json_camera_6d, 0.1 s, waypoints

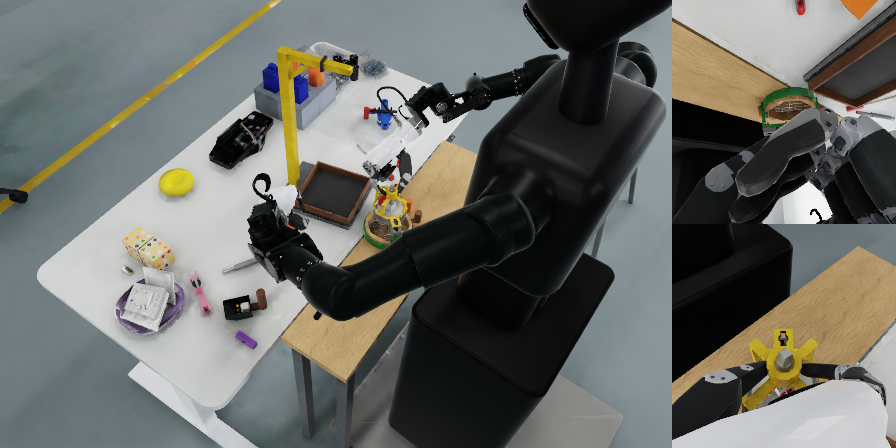R 132 -74 1336, 14 99 -1, -98 14 -14, 25, tips -15 121 191, -16 173 200, -26 128 150, -48 134 143, -69 139 137. L -68 -18 1273, 66 24 71, -24 -83 51, 21, tips 57 134 191, 60 178 201, 60 135 146, 80 139 136, 101 145 128. Camera 1143, 0 -62 -78
{"right": {"position": [0.132, -0.074, 1.336], "rotation": [0.132, -0.030, -0.991, -0.981, 0.137, -0.135], "gripper": 0.025, "thumb": [-0.015, 0.121, 0.191], "index": [-0.016, 0.173, 0.200], "middle": [-0.026, 0.128, 0.150], "ring": [-0.048, 0.134, 0.143], "little": [-0.069, 0.139, 0.137]}, "left": {"position": [-0.068, -0.018, 1.273], "rotation": [-0.708, 0.508, 0.491, -0.239, -0.826, 0.510], "gripper": 0.021, "thumb": [0.057, 0.134, 0.191], "index": [0.060, 0.178, 0.201], "middle": [0.060, 0.135, 0.146], "ring": [0.080, 0.139, 0.136], "little": [0.101, 0.145, 0.128]}}

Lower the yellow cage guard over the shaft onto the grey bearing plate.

{"right": {"position": [0.133, -0.067, 1.341], "rotation": [0.126, -0.041, -0.991, -0.983, 0.129, -0.130], "gripper": 0.000, "thumb": [-0.015, 0.121, 0.192], "index": [-0.016, 0.173, 0.200], "middle": [-0.026, 0.128, 0.150], "ring": [-0.048, 0.134, 0.143], "little": [-0.069, 0.139, 0.137]}, "left": {"position": [-0.068, -0.018, 1.274], "rotation": [-0.707, 0.508, 0.492, -0.238, -0.826, 0.511], "gripper": 0.024, "thumb": [0.057, 0.134, 0.191], "index": [0.060, 0.178, 0.201], "middle": [0.060, 0.135, 0.146], "ring": [0.080, 0.139, 0.136], "little": [0.101, 0.145, 0.128]}}
